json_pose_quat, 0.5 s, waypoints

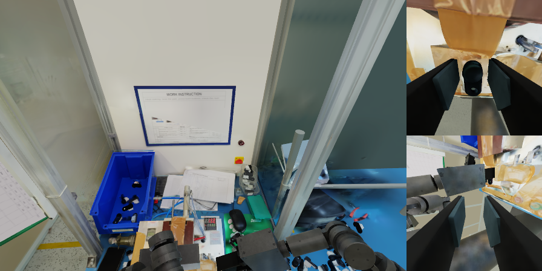R 279 -51 329, -6 90 -44, 7 -44 -90, 23. L 319 88 210, 20 1 -98, 9 -100 1, 35. Base. Camera 68 -1 887, 81 0 -58, 0 -100 0
{"right": {"position": [0.279, -0.051, 0.329], "rotation": [0.529, -0.848, -0.046, 0.006], "gripper": 0.023}, "left": {"position": [0.319, 0.088, 0.210], "rotation": [0.000, -0.994, -0.046, -0.100], "gripper": 0.035}, "base": [0.000, 0.000, 0.000]}

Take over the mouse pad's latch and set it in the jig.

{"right": {"rotation": [0.528, -0.848, -0.047, 0.006], "gripper": 0.024}, "left": {"position": [0.315, 0.090, 0.225], "rotation": [0.002, -0.994, -0.048, -0.096], "gripper": 0.036}}
